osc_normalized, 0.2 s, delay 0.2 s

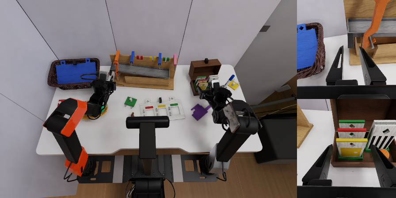R 413 -339 84, 93 10 -34, 11 -99 -1, 70. L 449 217 137, 96 -6 -26, -9 -99 -11, 28. Camera -113 -1 855, 50 -1 -87, -1 -100 0

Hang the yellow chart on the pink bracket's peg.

[0.005, -0.001, -0.001, 0.000, 0.000, 0.000, -0.40, 0.000, 0.000, 0.000, 0.000, 0.000, 0.000, 0.39]
